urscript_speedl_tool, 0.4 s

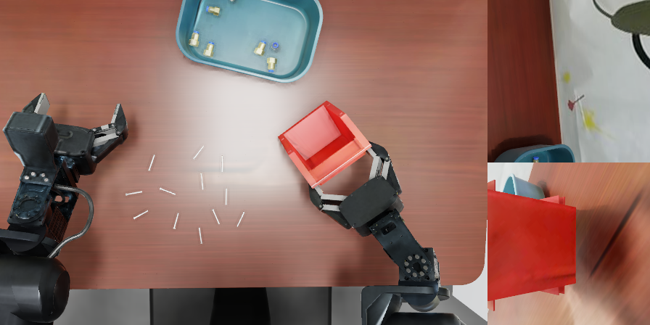R 150 707 -44, -43 60 67, -79 11 -60, 92. L -239 694 53, 10 59 80, 99 2 -13, 107. Camera 855, 1 100 -7, 100 -1 0

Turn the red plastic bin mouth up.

speedl(in_tool([0.056, 0.007, 0.048, 0.01, 0.06, 0.28]), a=5) # right
rq_move(131) # right
speedl(in_tool([0.000, 0.000, 0.000, 0.00, 0.00, 0.00]), a=5) # left
rq_move(0) # left
